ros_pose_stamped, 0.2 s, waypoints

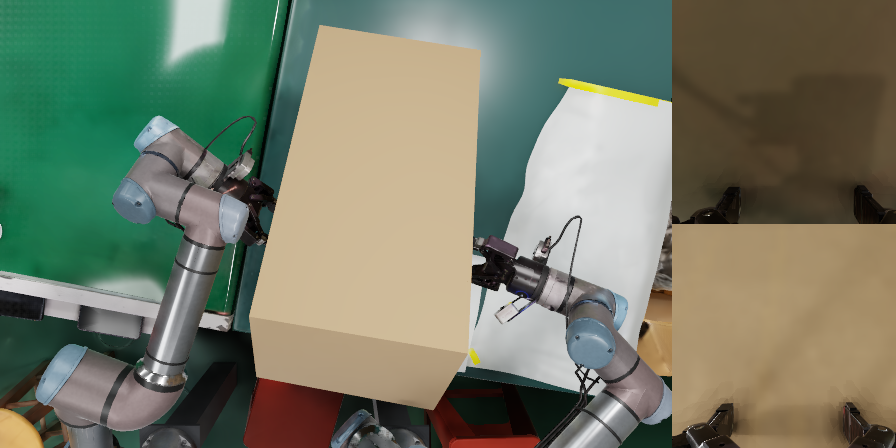R 580 -387 357, 36 90 -23, -58 2 -82, 88. L 618 -36 347, -60 -70 -39, -63 11 77, 88. Camera 689 -168 1508, -5 2 -100, 0 -100 -2
right_pose: {position: {x: 0.5795, y: -0.3873, z: 0.3568}, orientation: {x: -0.697, y: 0.361, z: 0.059, w: 0.617}}
right_gripper: {position: 0.0876}
left_pose: {position: {x: 0.6182, y: -0.0356, z: 0.3466}, orientation: {x: 0.665, y: -0.502, z: -0.033, w: 0.552}}
left_gripper: {position: 0.0876}

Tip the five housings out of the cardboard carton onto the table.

right_pose: {position: {x: 0.5697, y: -0.3836, z: 0.3693}, orientation: {x: -0.693, y: 0.378, z: 0.080, w: 0.609}}
left_pose: {position: {x: 0.6071, y: -0.0394, z: 0.3609}, orientation: {x: 0.665, y: -0.488, z: -0.048, w: 0.563}}
left_gripper: {position: 0.0875}
